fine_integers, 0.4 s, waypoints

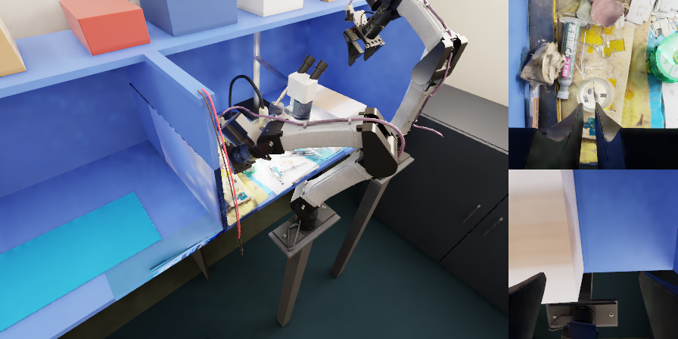R 274 -280 307, 50 -1 -86, -3 -100 -1, 87. L 249 331 110, 73 5 -69, 1 -100 -6, 10. Camera -284 658 713, 56 -44 -70, -62 -79 0
27394,-28002,30697,30300,-522,8171,8700,24892,33087,11016,-28344,195,-12220,1028

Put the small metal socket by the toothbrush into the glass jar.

27412,-27993,30729,30294,-528,8198,8700,22929,32282,13896,-29057,51,-11960,964
